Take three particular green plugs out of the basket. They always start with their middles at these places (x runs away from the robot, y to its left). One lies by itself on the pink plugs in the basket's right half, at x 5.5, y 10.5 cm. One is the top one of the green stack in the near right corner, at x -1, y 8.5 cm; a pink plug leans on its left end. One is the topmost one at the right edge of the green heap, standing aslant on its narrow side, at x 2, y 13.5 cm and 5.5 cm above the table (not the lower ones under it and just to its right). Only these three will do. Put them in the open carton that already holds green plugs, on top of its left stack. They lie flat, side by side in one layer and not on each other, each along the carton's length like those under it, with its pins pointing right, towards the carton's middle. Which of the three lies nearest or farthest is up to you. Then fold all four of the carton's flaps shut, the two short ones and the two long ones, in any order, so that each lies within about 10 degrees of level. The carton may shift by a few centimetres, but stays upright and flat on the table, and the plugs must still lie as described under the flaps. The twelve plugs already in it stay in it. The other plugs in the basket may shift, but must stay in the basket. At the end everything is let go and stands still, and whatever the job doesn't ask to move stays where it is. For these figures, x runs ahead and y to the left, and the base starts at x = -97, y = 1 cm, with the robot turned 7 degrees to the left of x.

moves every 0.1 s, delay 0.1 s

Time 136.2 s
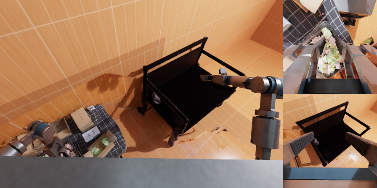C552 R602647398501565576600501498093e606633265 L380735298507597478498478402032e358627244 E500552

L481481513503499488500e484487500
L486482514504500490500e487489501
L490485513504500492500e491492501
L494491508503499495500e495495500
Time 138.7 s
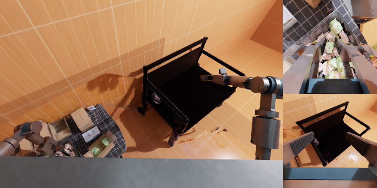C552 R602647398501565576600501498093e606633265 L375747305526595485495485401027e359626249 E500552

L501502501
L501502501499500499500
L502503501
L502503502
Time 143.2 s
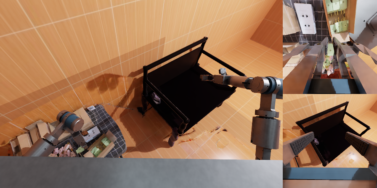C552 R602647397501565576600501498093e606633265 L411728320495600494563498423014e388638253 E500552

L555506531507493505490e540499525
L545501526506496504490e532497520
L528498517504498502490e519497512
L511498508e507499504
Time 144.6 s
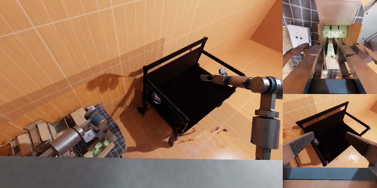C552 R602647397501565576600501498093e606633265 L429746332496600495573500431014e402636267 E500552

hold
hold
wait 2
L497503503
L495507506
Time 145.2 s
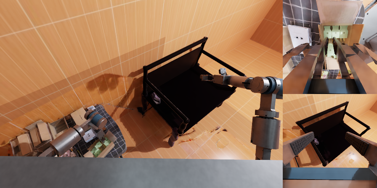C552 R602647397501565576600501498093e606633265 L429746332496600495573500431014e402635268 E500552

L495509505
L496510504
L498507502
L502502499
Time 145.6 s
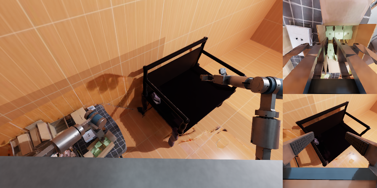C552 R602647397501565576600501498093e606633265 L427750334496600495573500431014e402635270 E500552

L506500496
L507499495
L506500495
L505500495
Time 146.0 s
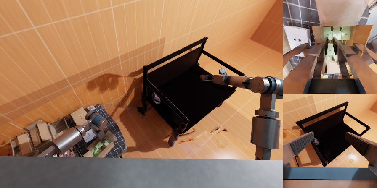C552 R602647397501565576600501498093e606633265 L429750333496600495573500431014e403635270 E500552

L505500496
L504500497
L502500498
Le495499502
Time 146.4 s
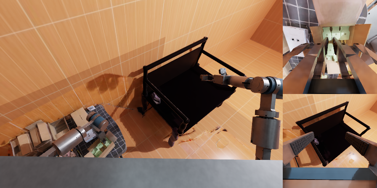C552 R602647397501565576600501498093e606633265 L430750332495600495573500431014e403635269 E500552

L498500501e494498504
L498499502
L497499503
L497500503
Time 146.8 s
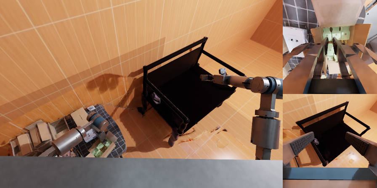C552 R602647397501565576600501498093e606633265 L431750332496600495572500431014e402635269 E500552

L497500503
L497499503
L497499502
L497500502
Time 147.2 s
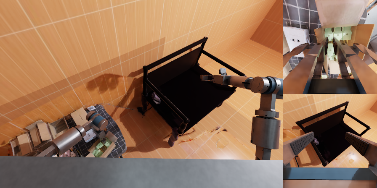C552 R602647397501565576600501498093e606633265 L430750333496600495573499431014e402635270 E500552

L497500502
L497500503
L497500503
L497499503
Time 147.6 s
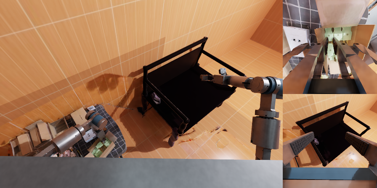C552 R602647397501565576600501498093e606633265 L429750333496600495573499431014e402634271 E500552

L497499502
L498500501
hold
hold
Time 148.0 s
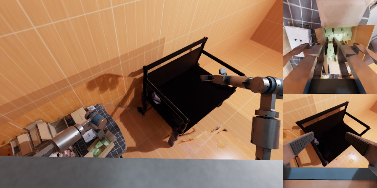C552 R602647397501565576600501498093e606633265 L428750334496600495573499431014e401634272 E500552

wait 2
L497500501499497500490
L494500501499494499490
L494499498500496499490
L494500494
L494500492
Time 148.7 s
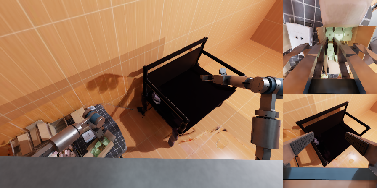C552 R602647397501565576600501498093e606633265 L426750334498600494576498435014e400634271 E500552

L494500493
L495500493
L496500494
L496500495
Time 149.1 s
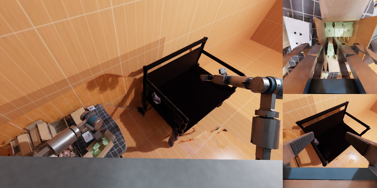C552 R602647397501565576600501498093e606633265 L424750332497600494576498435014e398635268 E500552

L497500496
L498500496
L497500496
L497500496
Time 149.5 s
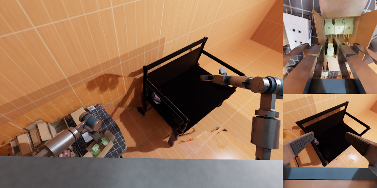C552 R602647397501565576600501498093e606633265 L423750330497600494576498435014e397636266 E500552

L498500497
L498500497
L498500497
L497501497
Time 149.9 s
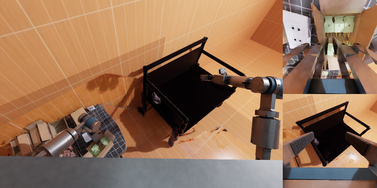C552 R602647397501565576600501498093e606633265 L422750329497600494576498435014e396636265 E500552

L498501496
L498500496
L498500497
L498500497
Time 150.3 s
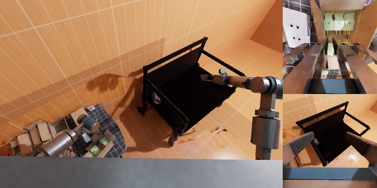C552 R602647397501565576600501498093e606633265 L421750328497600494576498435014e395636264 E500552

L498500497
L498500497
L499500498
hold
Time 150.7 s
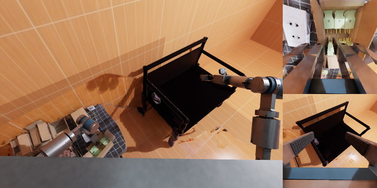C552 R602647397501565576600501498093e606633265 L420750327497600494576498435014e394637263 E500552

hold
hold
L500500500500500500514
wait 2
L499499500500500501495
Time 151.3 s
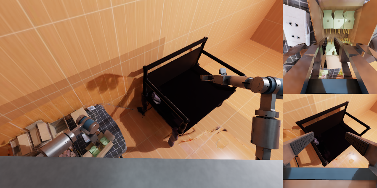C552 R602647397501565576600501498093e606633265 L420750326497600494576498435022e394637263 E500552

L500500500500500500495
hold
hold
hold
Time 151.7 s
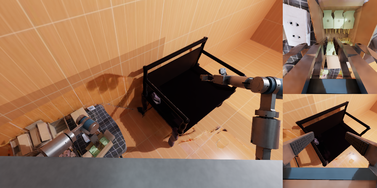C552 R602647397501565576600501498093e606633265 L419750327497600494576499435019e394637263 E500552

hold
L503499504
L507498509
L509498512
L507498510
L508489501
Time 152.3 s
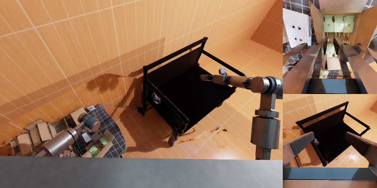C552 R602647397501565576600501498093e606633265 L421750329497600494576499435019e396636265 E500552

L510479494
L511466492
L511456491
L506473495500480502540
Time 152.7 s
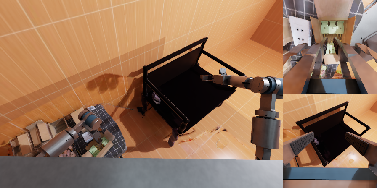C552 R602647397501565576600501498093e606633265 L426739328497600494576498435019e397637263 E500552

L501494498501460503540
L501500499502456502540
L501500499502456502540
L501500500501456503533
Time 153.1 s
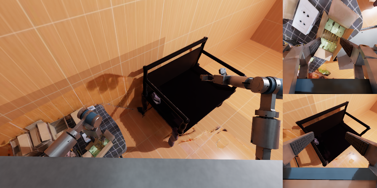C552 R602647397501565576600501498093e606633265 L426735327497600495599503486066e405638259 E500552

L501499500501456502520e517499498
L501499499502456502507e512499497
L500500500502456503500
L501500500500476501500
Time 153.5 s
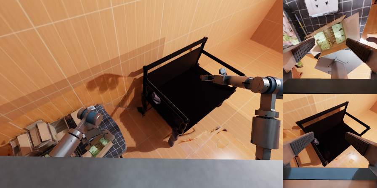C552 R602647397501565576600501498093e606633265 L425734327496600495584506553091e413638256 E500552

L502500500500496500500e499500502
Le495500501
hold
hold
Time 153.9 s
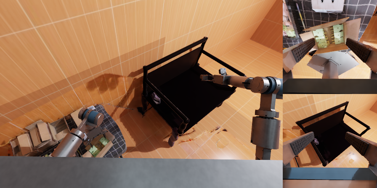C552 R602647397501565576600501498093e606633265 L427735327497600494577506563091e415638256 E500552

hold
L503501504500499500500e498499504
L512504514502496499500e494498512
L520507524504492498500e490496519
L522509528504489498500e488494525
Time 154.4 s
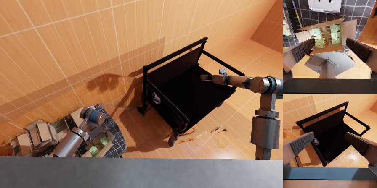C552 R602647397501565576600501498093e606633265 L430736330498600496574504567091e414637259 E500552

L519509527503488499500e487493527
L513508520502490499500e489493522
L506505512501493499500e493495513
L501502505e497498505
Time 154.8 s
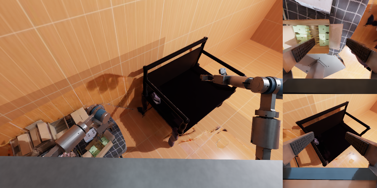C552 R602647397501565576600501498093e606633265 L438740339501600500562500579091e410635268 E500552

hold
hold
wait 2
L499506500
L498511499
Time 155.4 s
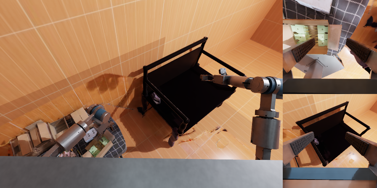C552 R602647397501565576600501498093e606633265 L438741340501600500561500580091e409635270 E500552

L499513499
L499514499
L498514499e492498505
L499508499e490498504
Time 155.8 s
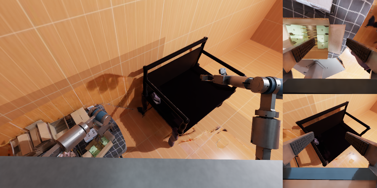C552 R602647397501565576600501498093e606633265 L437746340501600500561500580091e409634270 E500552

L495502495
L492500491
L494501492
L495496492
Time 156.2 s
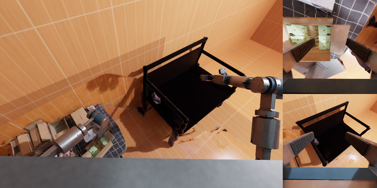C552 R602647397501565576600501498093e606633265 L436748338501600500561499580091e405635269 E500552

L493490490
L491491488
L492493488
L493495490
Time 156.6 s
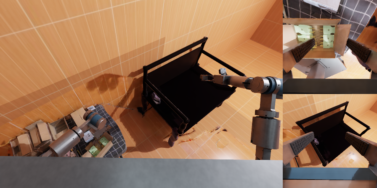C552 R602647397501565576600501498093e606633265 L433744334501600500561499580091e402637265 E500552

L492498490e489502491
L492500489e488502489
L491500488
L493500490
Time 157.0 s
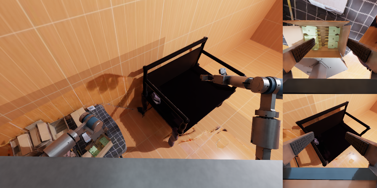C552 R602647397501565576600501498093e606633265 L429743331501600500561499580091e398638261 E500552

L493504490
L493507490
L493507490
L495505492
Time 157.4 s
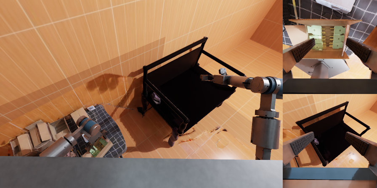C552 R602647397501565576600501498093e606633265 L426745326501600500561500580091e396638257 E500552

L495507493
L495510493
L496510494
L497505496
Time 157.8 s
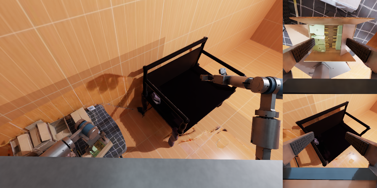C552 R602647397501565576600501498093e606633265 L425748324501600500561499580091e394639254 E500552

hold
L493493491
L487486482
L484485477
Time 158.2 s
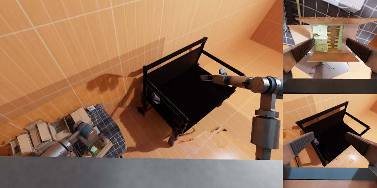C552 R602647397501565576600501498093e606633265 L422747321501600500561499580091e392639251 E500552

L483485477
L486493482
L490501486
L492503488
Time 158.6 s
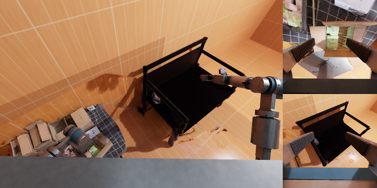C552 R602647397501565576600501498093e606633265 L416743313501600500561500580091e387639242 E500552

L492503488
L491504488
L491504488
L494502491
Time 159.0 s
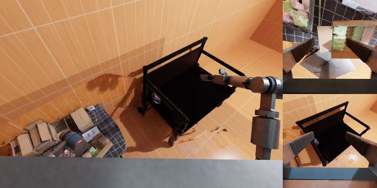C552 R602647397501565576600501498093e606633265 L412744308501600500561500580091e384638238 E500552

L498507496
L501512501
L501510501
L504504506
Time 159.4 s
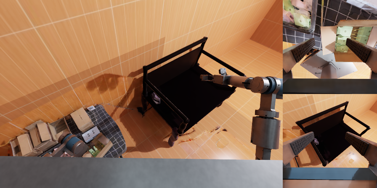C552 R602647397501565576600501498093e606633265 L410748307500600500561500580091e383638237 E500552

L507501510
L509499512
L505499507
L504498506
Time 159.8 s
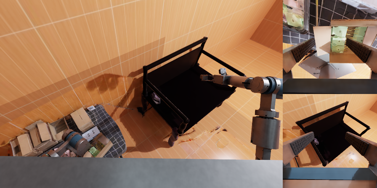C552 R602647397501565576600501498093e606633265 L413748310501600500561500580091e386639240 E500552

L505496506
L507492508
L507490509
L507491510
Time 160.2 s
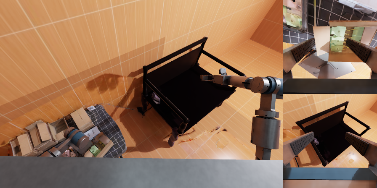C552 R602647397501565576600501498093e606633265 L415746313500600499561501580092e387639243 E500552

L507493510
L505495507
L505498507
L507499509
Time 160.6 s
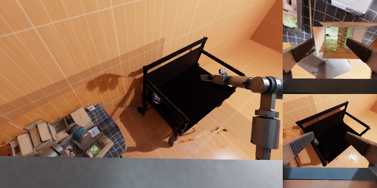C552 R602647397501565576600501498093e606633265 L418744317501600500561500580092e389639246 E500552

L507499510
L507500509
L505500506
L504501505
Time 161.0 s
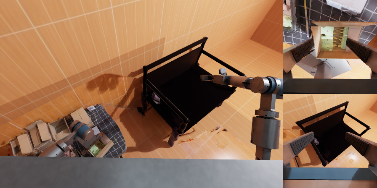C552 R602647397501565576600501498093e606633265 L421744320500600500561500580092e391639250 E500552

L504503505
L504503505
L503503505
L503503504
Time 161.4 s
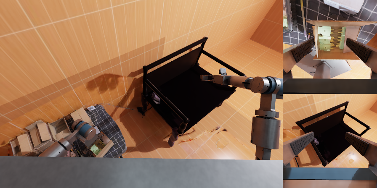C552 R602647397501565576600501498093e606633265 L422745322500600500560500580092e393639252 E500552

L503502504
L503502503
L502502503
L502501502
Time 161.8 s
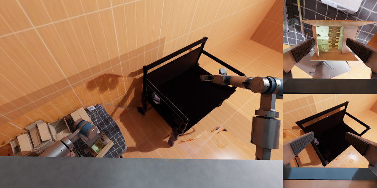C552 R602647397501565576600501498093e606633265 L423746323500600500560500580092e394639254 E500552

L501502501
L500503501
L500503501
L501503501
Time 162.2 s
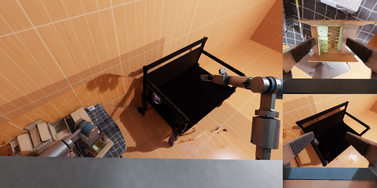C552 R602647397501565576600501498093e606633265 L424747324500600500560500580092e394639255 E500552

L501503500
L500503500
L500503500
L500503500
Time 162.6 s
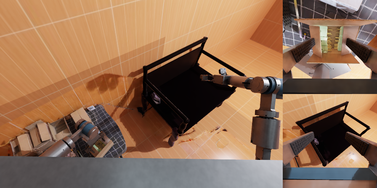C552 R602647397501565576600501498093e606633265 L424749324501600500560500580092e395639255 E500552

L500503501
L500502501
hold
hold
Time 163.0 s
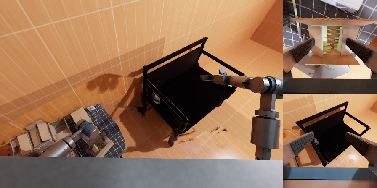C552 R602647397501565576600501498093e606633265 L424750324500600500560500580092e395639255 E500552

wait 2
L500501499
L500503499
L500504500
L500503500
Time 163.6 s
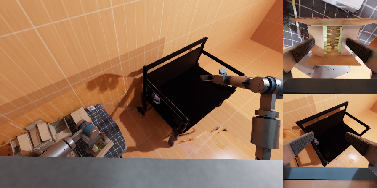C552 R602647397501565576600501498093e606633265 L424751324501600500560500580092e395639256 E500552

L500503500
L500502500
L500502500
L500503500
